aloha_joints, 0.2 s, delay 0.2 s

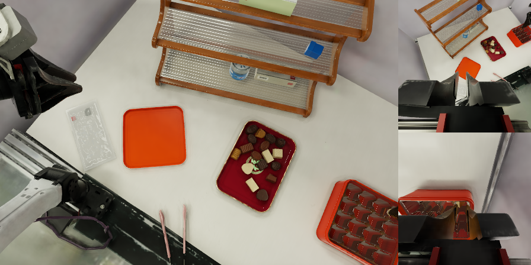R joints -22 122 94 -45 -9 -25, 418 -471 54, 35 2 -94, 5 -100 -1, 21. L joints 15 54 88 -71 36 24, 207 283 372, 80 -36 -48, -40 -92 1, 20. Camera 150 -1 762, 24 14 -96, 53 -85 1
[0.265, 0.941, 1.535, -1.245, 0.633, 0.418, 0.24, -0.380, 2.123, 1.649, -0.781, -0.155, -0.442, 0.24]

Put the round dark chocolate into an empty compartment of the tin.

[0.265, 0.941, 1.535, -1.245, 0.633, 0.418, 0.23, -0.350, 2.052, 1.735, -0.924, -0.149, -0.409, 0.22]
